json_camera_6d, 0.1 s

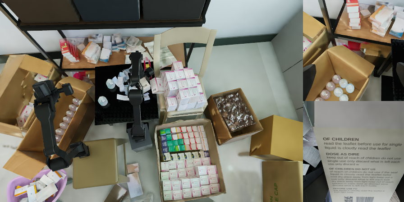R -57 -120 1297, 19 58 79, 83 -52 18, 57. L -531 -78 1047, -20 -49 85, 97 -25 9, 86. Camera 1656, 0 -31 -95
{"right": {"position": [-0.057, -0.120, 1.297], "rotation": [-0.520, -0.627, 0.580, 0.833, -0.522, 0.183], "gripper": 0.057}, "left": {"position": [-0.531, -0.078, 1.047], "rotation": [-0.167, -0.833, -0.527, 0.965, -0.247, 0.085], "gripper": 0.086}}

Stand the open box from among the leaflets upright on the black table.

{"right": {"position": [-0.056, -0.124, 1.285], "rotation": [-0.533, -0.667, 0.520, 0.833, -0.520, 0.186], "gripper": 0.054}, "left": {"position": [-0.531, -0.078, 1.047], "rotation": [-0.166, -0.833, -0.527, 0.965, -0.247, 0.085], "gripper": 0.086}}
